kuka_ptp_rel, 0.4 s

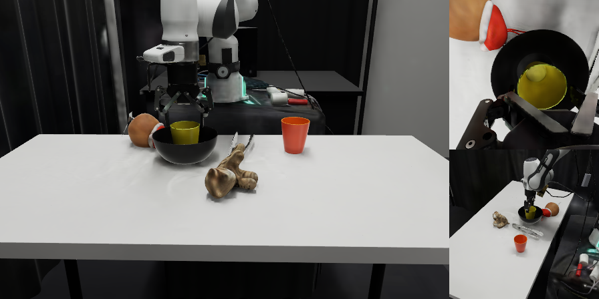R joints -6 15 -3 -139 -3 155 -9, 487 -73 90, 1 0 -100, -4 100 0, 85. Camera 1425 80 373, -94 -5 -34, -5 100 -1

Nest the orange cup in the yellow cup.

PTP_REL {A1 3.16, A2 -6.13, A3 0.89, A4 -2.54, A5 -0.71, A6 -3.77, A7 4.40}
